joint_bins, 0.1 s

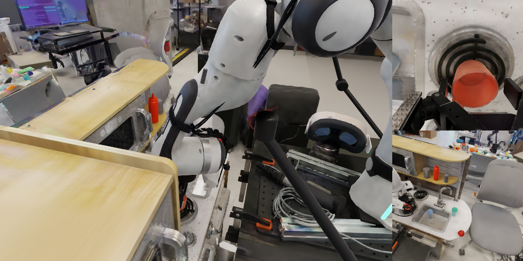R joints 28 52 -14 -115 76 170 -65, 555 49 119, 17 4 -98, -18 98 1, 74. Camera 312 586 747, 28 -81 -52, -95 -32 0

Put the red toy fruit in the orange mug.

131 122 125 123 124 126 132 216
